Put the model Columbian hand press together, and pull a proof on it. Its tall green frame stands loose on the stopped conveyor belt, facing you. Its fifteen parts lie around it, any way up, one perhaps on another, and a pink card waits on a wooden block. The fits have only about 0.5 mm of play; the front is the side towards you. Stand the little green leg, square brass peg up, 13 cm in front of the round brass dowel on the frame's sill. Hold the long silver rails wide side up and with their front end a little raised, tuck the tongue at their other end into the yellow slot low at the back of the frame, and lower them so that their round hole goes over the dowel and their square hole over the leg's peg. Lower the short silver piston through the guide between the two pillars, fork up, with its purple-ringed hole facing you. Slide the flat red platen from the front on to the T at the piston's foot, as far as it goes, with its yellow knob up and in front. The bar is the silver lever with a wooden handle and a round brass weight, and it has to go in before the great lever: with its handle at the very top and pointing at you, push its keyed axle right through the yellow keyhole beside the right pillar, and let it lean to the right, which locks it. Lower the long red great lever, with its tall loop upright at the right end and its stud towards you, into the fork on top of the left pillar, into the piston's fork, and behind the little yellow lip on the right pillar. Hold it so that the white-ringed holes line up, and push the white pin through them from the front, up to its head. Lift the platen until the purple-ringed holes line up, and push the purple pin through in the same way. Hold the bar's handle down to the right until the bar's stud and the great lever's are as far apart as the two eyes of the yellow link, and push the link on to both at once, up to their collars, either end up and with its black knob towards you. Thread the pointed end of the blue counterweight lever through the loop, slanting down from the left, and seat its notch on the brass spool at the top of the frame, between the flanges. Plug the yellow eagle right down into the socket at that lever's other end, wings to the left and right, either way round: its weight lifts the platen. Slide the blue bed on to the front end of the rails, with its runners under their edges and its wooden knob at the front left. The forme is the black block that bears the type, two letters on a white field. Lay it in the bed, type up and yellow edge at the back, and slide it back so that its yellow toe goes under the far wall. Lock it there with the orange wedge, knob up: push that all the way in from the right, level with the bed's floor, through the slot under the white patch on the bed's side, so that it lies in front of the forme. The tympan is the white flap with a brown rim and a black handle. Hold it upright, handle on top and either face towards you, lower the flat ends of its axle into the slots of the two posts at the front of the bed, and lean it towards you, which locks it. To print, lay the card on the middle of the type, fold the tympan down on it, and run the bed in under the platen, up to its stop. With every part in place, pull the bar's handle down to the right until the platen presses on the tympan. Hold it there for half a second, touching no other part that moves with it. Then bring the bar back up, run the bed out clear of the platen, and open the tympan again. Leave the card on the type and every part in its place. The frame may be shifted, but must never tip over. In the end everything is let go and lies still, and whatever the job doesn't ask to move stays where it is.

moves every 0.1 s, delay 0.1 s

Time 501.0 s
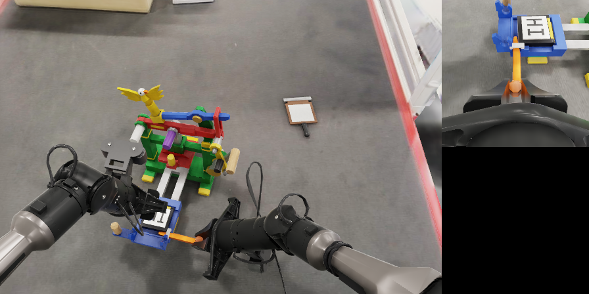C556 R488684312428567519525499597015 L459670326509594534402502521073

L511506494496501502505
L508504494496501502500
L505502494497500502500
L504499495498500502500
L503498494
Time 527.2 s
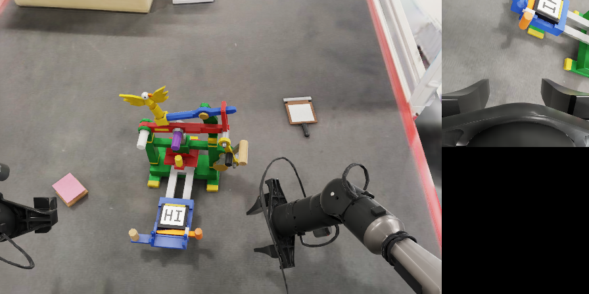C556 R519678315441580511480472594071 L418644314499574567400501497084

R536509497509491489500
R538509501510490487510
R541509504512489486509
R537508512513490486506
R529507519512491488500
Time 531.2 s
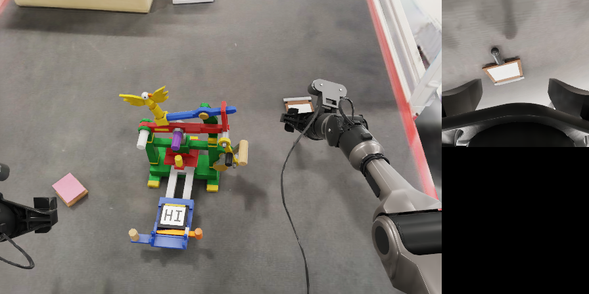C556 R553682389487577562402481503085 L418644314499574567400501497084

R513475536519494487500
R511476532518495489500
R509473528517495491500
R508470526516496492500
R507468524516496493500
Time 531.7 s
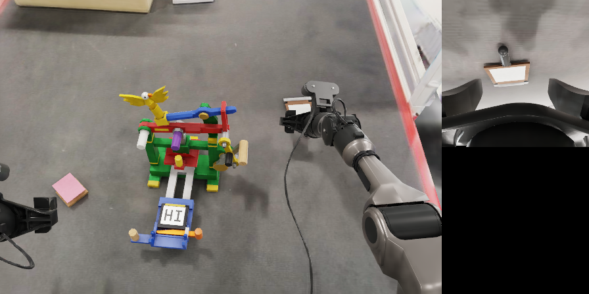C556 R555688395491577563400492494085 L418644314499574567400501497084

R507467523516497494500
R507467522516497494500
R507466523516497494500
R507465523516497494500
R506462521516497495500
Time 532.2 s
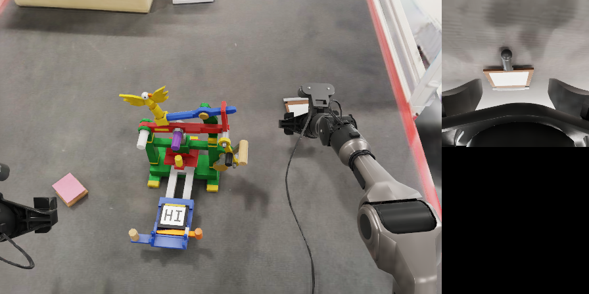C556 R555692397492577563400497491085 L418644314499574567400501497084

R506460519516498497500
R506459517516499497500
R506458517516499498500
R506458517515500499500
R506459517515500499500
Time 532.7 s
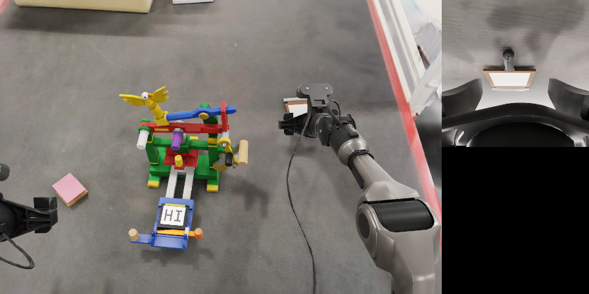C556 R555692398492577564401499489085 L418644314499574567400501497084

R505462515514500499500
R503467513512500499500
R501477509508500500500
R500488505504500501500
R500496502
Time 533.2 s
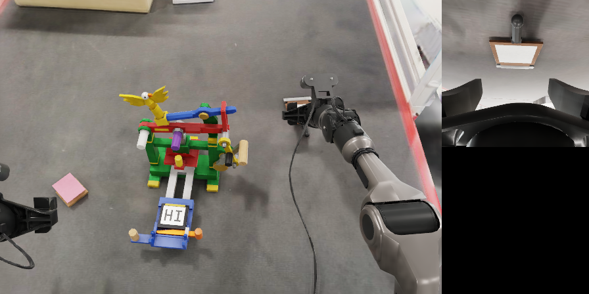C556 R557683402493569572401503489085 L418644314499574567400501497084

hold
hold
hold
hold
R500508498498500500500
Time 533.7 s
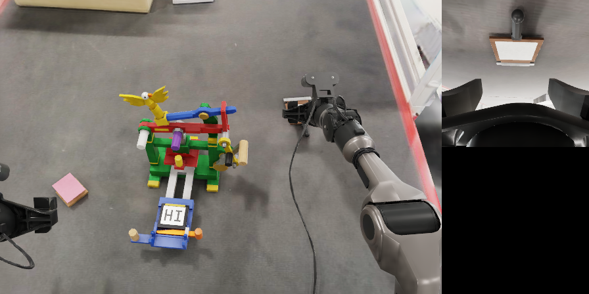C556 R557682402493568573401502489085 L418644314499574567400501497084

R500513496496500500500
R500517494495500500500
R500520493494500501500
R500522492494501501500
R500524492493501500500
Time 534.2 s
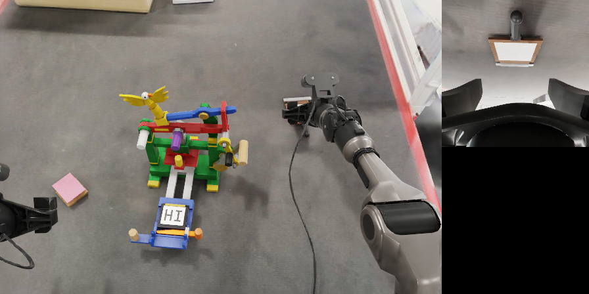C556 R556683402492569572401501489085 L418644314499574567400501497084

R501525492493501500500
R500525492493500500500
R500524492493500500500
R500522492493500500500
R500520491492500500500
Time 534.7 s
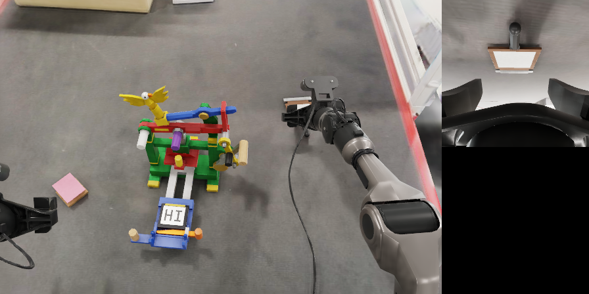C556 R556686401492571570401500489085 L418644314499574567400501497084

R500518492493500500500
R501517493494500500500
R501515495495500500500
R501514495495500499500
R500515495495500499500
